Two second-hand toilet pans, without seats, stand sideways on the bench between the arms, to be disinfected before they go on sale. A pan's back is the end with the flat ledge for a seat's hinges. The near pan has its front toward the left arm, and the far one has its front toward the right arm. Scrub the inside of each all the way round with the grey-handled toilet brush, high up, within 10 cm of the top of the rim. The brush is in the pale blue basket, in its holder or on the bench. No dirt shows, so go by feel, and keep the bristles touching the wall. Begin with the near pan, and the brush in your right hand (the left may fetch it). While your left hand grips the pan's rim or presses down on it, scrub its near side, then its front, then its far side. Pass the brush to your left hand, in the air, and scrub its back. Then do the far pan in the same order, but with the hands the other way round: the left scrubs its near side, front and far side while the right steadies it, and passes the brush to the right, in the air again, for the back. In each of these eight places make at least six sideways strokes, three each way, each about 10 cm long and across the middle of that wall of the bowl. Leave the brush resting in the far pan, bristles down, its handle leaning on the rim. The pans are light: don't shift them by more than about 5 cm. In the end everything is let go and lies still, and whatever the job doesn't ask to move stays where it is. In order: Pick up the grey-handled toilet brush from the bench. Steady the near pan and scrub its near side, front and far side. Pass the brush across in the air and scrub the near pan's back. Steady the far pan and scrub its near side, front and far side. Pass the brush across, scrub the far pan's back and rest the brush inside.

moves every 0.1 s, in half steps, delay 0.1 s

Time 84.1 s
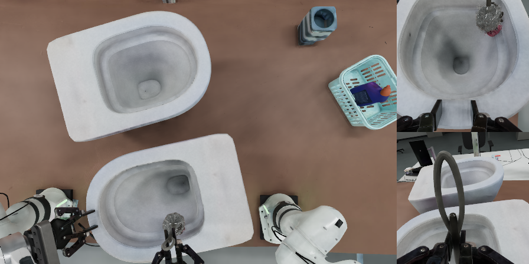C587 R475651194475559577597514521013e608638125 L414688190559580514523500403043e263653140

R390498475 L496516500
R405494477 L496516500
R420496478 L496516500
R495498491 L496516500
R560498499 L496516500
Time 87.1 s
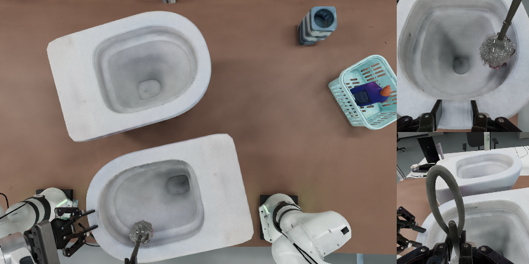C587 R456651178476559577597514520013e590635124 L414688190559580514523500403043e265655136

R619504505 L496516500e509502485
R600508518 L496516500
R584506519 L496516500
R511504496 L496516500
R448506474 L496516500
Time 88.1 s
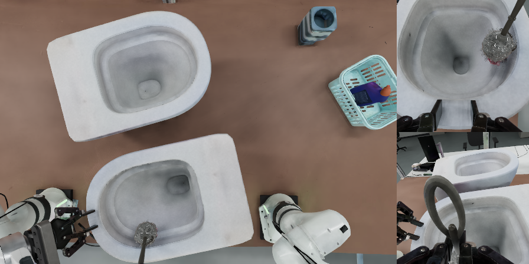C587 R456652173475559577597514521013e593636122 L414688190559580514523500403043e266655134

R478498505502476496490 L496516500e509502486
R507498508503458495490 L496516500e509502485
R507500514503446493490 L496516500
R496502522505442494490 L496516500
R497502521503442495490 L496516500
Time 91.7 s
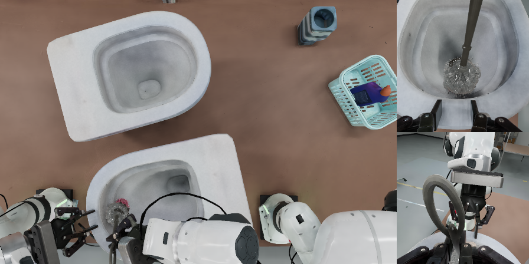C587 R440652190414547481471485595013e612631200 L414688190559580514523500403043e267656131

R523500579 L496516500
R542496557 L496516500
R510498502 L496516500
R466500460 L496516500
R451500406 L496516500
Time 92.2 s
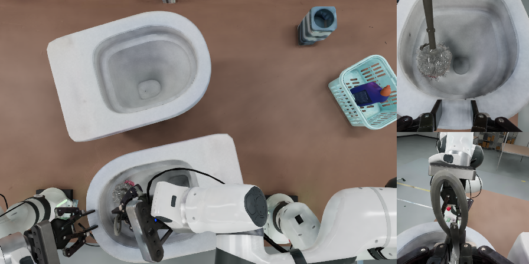C587 R441652200414547480470486594013e615635204 L414688190559580514523500403043e267656131

R474496400 L496516500
R530498417 L496516500
R555498431 L496516500
R553498448 L496516500
R541500455 L496516500
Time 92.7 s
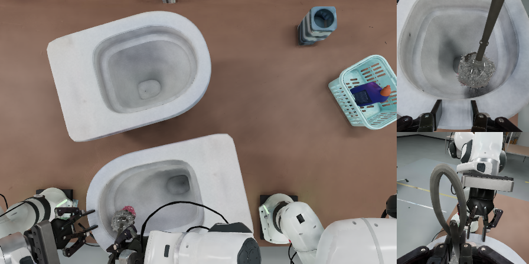C587 R443651180414547480470485594013e612630198 L414688190559580514523500403043e267656131

R497502501 L496516500
R466500535 L496516500
R439498564 L496516500
R432496556 L496516500
R458494571 L496516500
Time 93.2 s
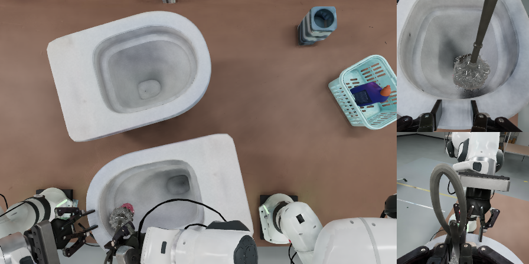C587 R438652185414547481471485595013e610630198 L414688190559580514523500403043e267656131

R485496588 L496516500
R524500580 L496516500
R544498558 L496516500
R509498500 L496516500
R466502460 L496516500
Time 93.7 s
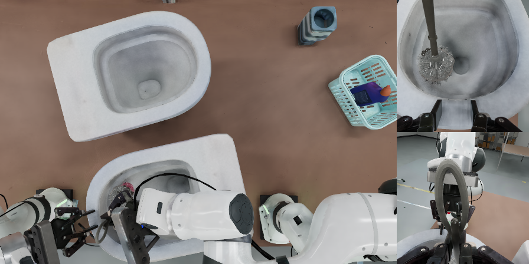C587 R438651202414547480471486595013e608632204 L414688190559580514523500403043e267656131

R452500409 L496516500
R474496400 L496516500
R528496416 L496516500
R555498431 L496516500
R555500448 L496516500
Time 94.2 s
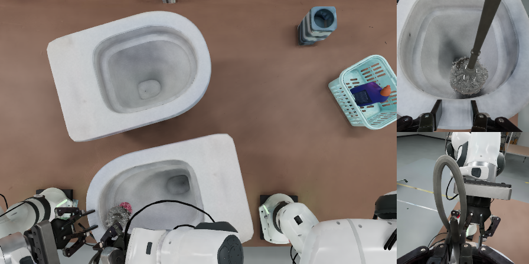C587 R435651181414547480470485594013e604627198 L414688190559580514523500403043e267656131

R543500456 L496516500
R496502500 L496516500
R463500536 L496516500
R437498563 L496516500
R434496557 L496516500
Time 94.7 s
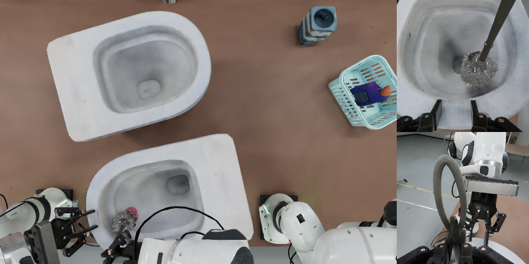C587 R436651180414547481471485595013e608628196 L414688190559580514523500403043e267656131

R461496570 L496516500
R485498588 L496516500
R524500582 L496516500
R544498558 L496516500
R510500498 L496516500
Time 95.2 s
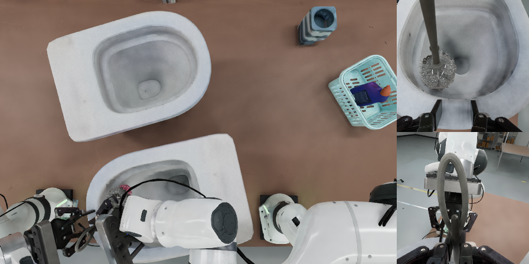C587 R433650200414547480471486595013e601628202 L414688190559580514523500403043e267656131

R466502460 L496516500
R451500411 L496516500
R473496401 L496516500
R529498414 L496516500
R555500431 L496516500
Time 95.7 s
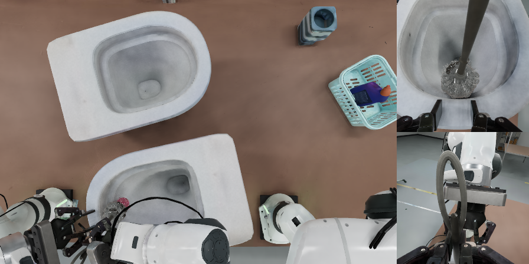C587 R428650181414547480470485594013e599626197 L414688190559580514523500403043e267656131

R555502448 L496516500
R541500455 L496516500
R495500502 L496516500
R463500536 L496516500
R439500564 L496516500
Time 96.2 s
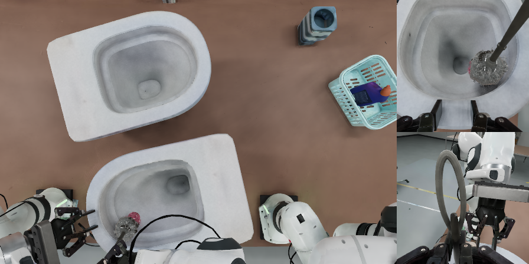C587 R434651175414547481471485595013e605626193 L414688190559580514523500403043e267656131

R435498558 L496516500
R461496570 L496516500
R484498587 L496516500
R523500579 L496516500
R544500558 L496516500
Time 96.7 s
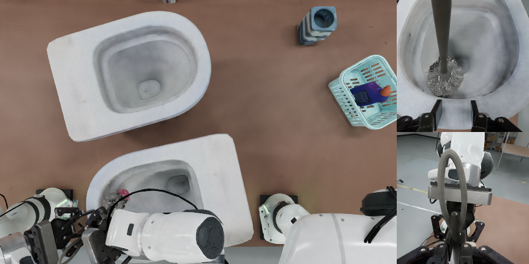C587 R424651194414547481472485595013e595626199 L414688190559580514523500403043e267656131

R511500501 L496516500
R465502462 L496516500
R451500411 L496516500
R473498401 L496516500
R529498414 L496516500
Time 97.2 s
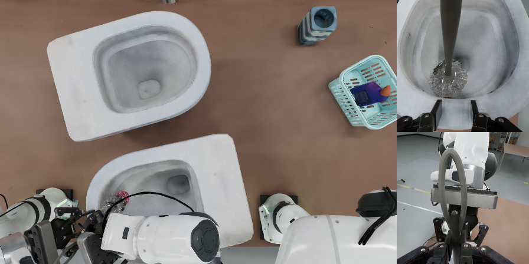C587 R422651187414547480470485594013e594625198 L414688190559580514523500403043e267656131

R555500431 L496516500
R553502448 L496516500
R540502457 L496516500
R495502502 L496516500
R465502537 L496516500
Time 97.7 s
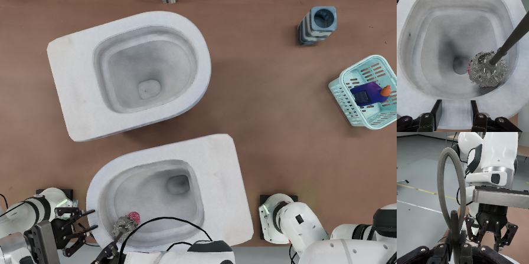C587 R430651172414547480471485594013e598624192 L414688190559580514523500403043e267656131

R439500564 L496516500
R435498558 L496516500
R460498572 L496516500
R484500587 L496516500
R525500578 L496516500
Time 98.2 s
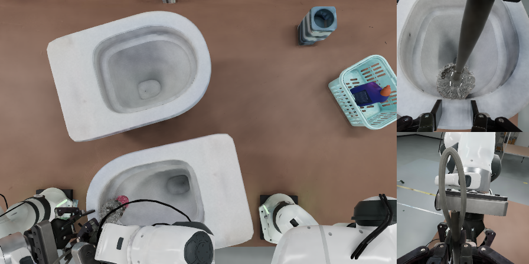C587 R419651188414547481471485595013e590624195 L414688190559580514523500403043e267656131

R547500555 L496516500
R529502527500512496490 L496516500
R500506515498526490490 L496516500
R470506508499542484490 L496516500
R467506520500554482490 L496516500
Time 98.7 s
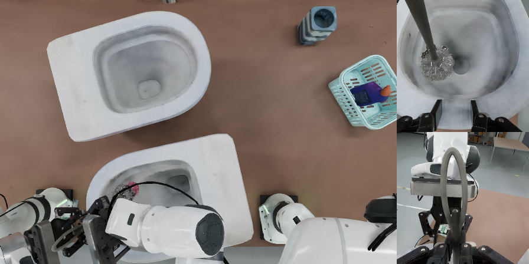C587 R421652199415552493485489598013e592623191 L414688190559580514523500403043e267656131

R478506538499560479490 L496516500
R482508538497560479490 L496516500
R490502526500538487490 L496516500
R495498511502514496490 L496516500
R504498500 L496516500
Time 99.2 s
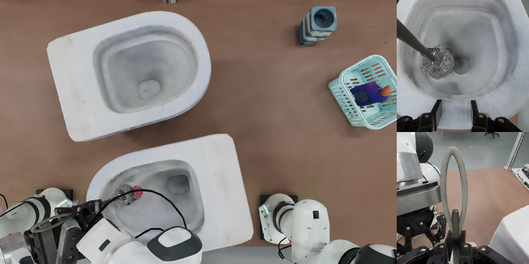C587 R417654205425562523520489597013e582619173 L414688190559580514523500403043e267656131

R507502503 L496516500
R502500501 L496516500
L496516500
L496516500
L496516500
L496516500
L496516500
L496516500
L496516500
L496516500
R496506518499524493490 L496516500
R492512536497548483490 L496516500
R499502539502558490490 L496516500
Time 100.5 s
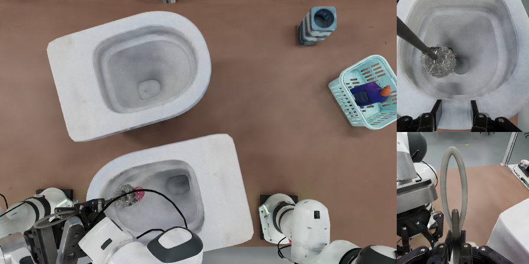C587 R418656210433566533535490593013e582619172 L414688190559580514523500403043e267656131

R511490527507552503490 L496516500
R545482512517546521490 L496516500
R562476496523542531490 L496516500
R567476479527540537490 L496516500
R569484479526540539490 L496516500
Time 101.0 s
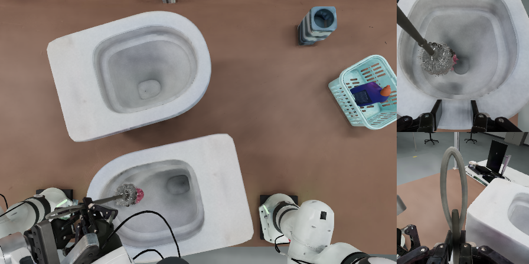C587 R428651211442549566571490570013e583620165 L414688190559580514523500403043e267656131

R562490472528540540490 L496516500
R560494466528540540490 L496516500
R556502460528540540490 L496516500
R549506457526538539490 L496516500
R534510465521530530490 L496516500
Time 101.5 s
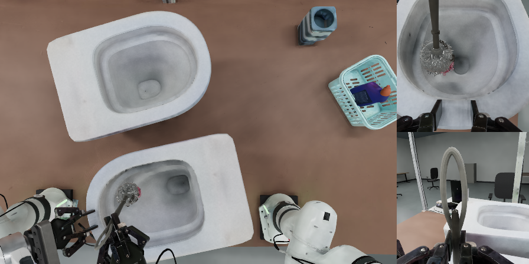C587 R442651203457516589590504543013e589621157 L414688190559580514523500403043e267656131

R520508472516522523490 L496516500
R540492532507512512490 L496516500
R568484580505504504490 L496516500
R599484586 L496516500
R606494552 L496516500
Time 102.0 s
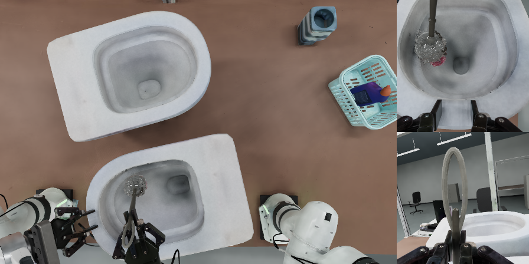C587 R455651209469503595595512530013e591622154 L414688190559580514523500403043e267656131

R591500523 L496516500
R578496521 L496516500
R505494509 L496516500
R439496494 L496516500
R388496485 L496516500
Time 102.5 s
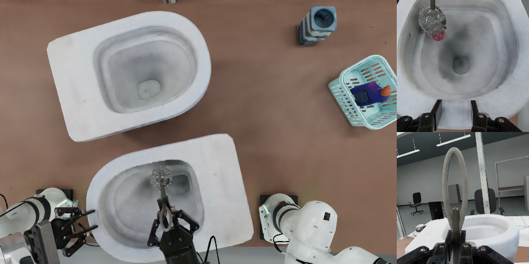C587 R470651214468503595594512532013e610627150 L414688190559580514523500403043e267656131

R387492487 L496516500
R408488470 L496516500
R418490462 L496516500
R485492500 L496516500
R547492542 L496516500
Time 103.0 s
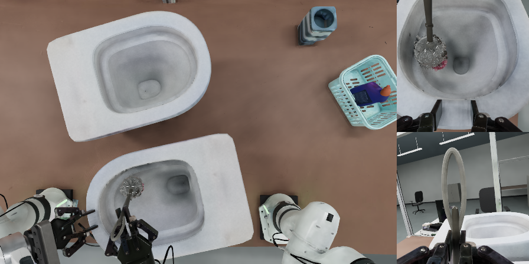C587 R447651208468503595594511531013e587621154 L414688190559580514523500403043e267656131

R602492556 L496516500
R608496542 L496516500
R591498527 L496516500
R578496523 L496516500
R504498506 L496516500
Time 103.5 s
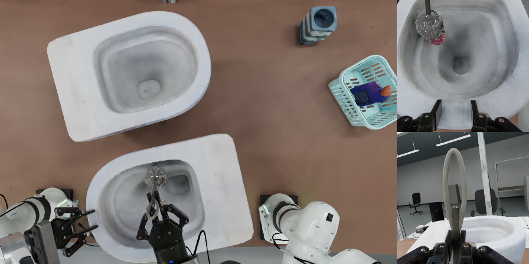C587 R470650219468502595594512531013e603625149 L414688190559580514523500403043e267656131

R439498494 L496516500
R388496485 L496516500
R387492487 L496516500
R407488472 L496516500
R419492465 L496516500
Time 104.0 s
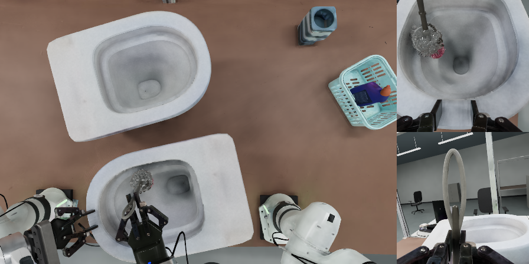C587 R452651216468503595594511532013e592622152 L414688190559580514523500403043e267656131

R486492502 L496516500
R546492539 L496516500
R600492556 L496516500
R607498541 L496516500
R593500528 L496516500
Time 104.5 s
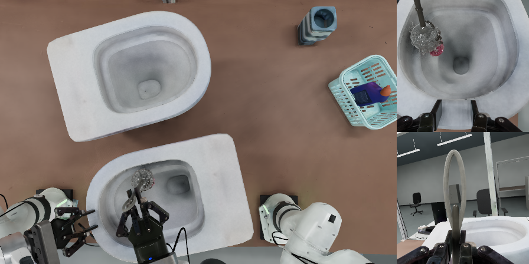C587 R457650221469502595594512531013e594623151 L414688190559580514523500403043e267656131

R579498524 L496516500
R504498506 L496516500
R439498494 L496516500
R388496485 L496516500
R386494489 L496516500
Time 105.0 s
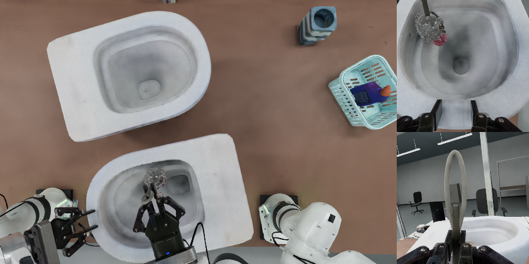C587 R461651223468503595594511532013e601625148 L414688190559580514523500403043e267656131

R404490473 L496516500
R418492464 L496516500
R487492500 L496516500
R548494540 L496516500
R599494557 L496516500
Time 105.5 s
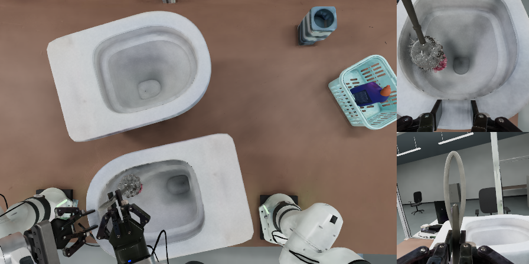C587 R445650220469503595594512531013e583621155 L414688190559580514523500403043e267656131

R607498541 L496516500
R591500527 L496516500
R580500522 L496516500
R504498506 L496516500
R439498494 L496516500
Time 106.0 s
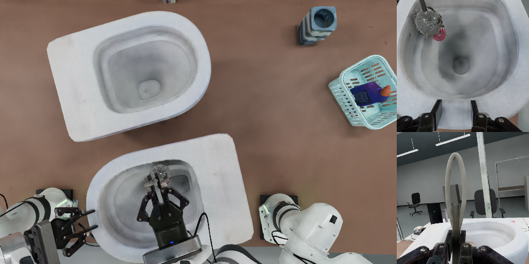C587 R468650229468502595594512532013e599625147 L414688190559580514523500403043e267656131

R388498485 L496516500
R388496490 L496516500
R406492474 L496516500
R417492466 L496516500
R485494500 L496516500
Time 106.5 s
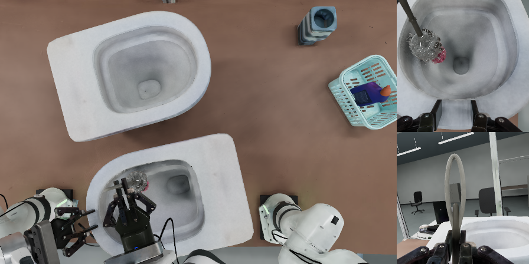C587 R442651223468503595594511532013e586621153 L414688190559580514523500403043e267656131

R548494540 L496516500
R599494557 L496516500
R606498543 L496516500
R591500527 L496516500
R580500522 L496516500
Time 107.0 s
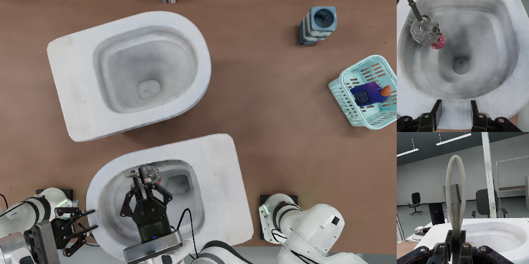C587 R462651233469503595594512531013e596624147 L414688190559580514523500403043e267656131

R570498515 L496516500
R571498513 L496516500
R543498507 L496516500
R514498502 L496516500
R493496501 L496516500
